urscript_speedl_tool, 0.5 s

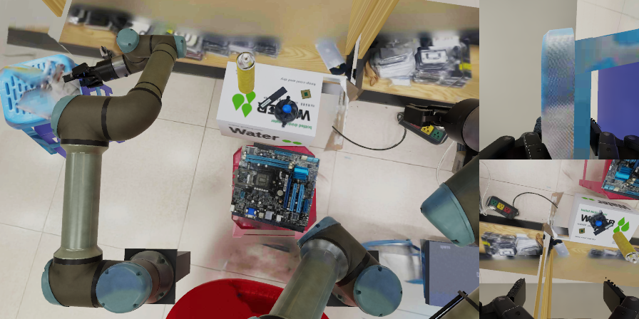R 355 658 234, 0 87 49, -100 0 1, 87. L -665 1146 528, -95 0 -31, 0 100 -1, 51. Camera 1524, -4 98 20, 100 4 0

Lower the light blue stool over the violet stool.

speedl(in_tool([0.000, 0.000, 0.000, 0.00, 0.00, 0.00]), a=5) # right
rq_move(1) # right
speedl(in_tool([0.000, -0.002, -0.001, 0.00, 0.00, 0.00]), a=5) # left
rq_move(0) # left
